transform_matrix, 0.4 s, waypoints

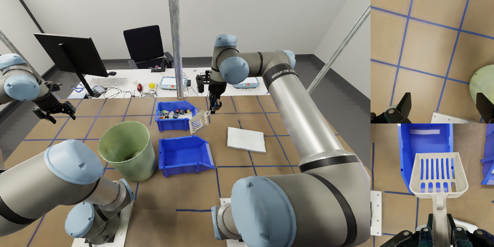R 422 -193 408, -6 5 -100, 99 9 -6, 21. L 399 543 379, 0 0 -100, 25 -97 0, 88. Camera -100 -70 917, 65 2 -76, -1 -100 -3
right matrix: -0.083 0.995 -0.062 0.422 0.995 0.086 0.048 -0.193 0.053 -0.057 -0.997 0.408; gripper: 0.021
left matrix: 0.968 0.251 0.001 0.399 0.251 -0.968 0.002 0.543 0.001 -0.002 -1.000 0.379; gripper: 0.088

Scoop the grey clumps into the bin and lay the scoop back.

right matrix: 0.062 0.984 -0.168 0.499 0.932 0.003 0.362 -0.298 0.357 -0.179 -0.917 0.271; gripper: 0.000
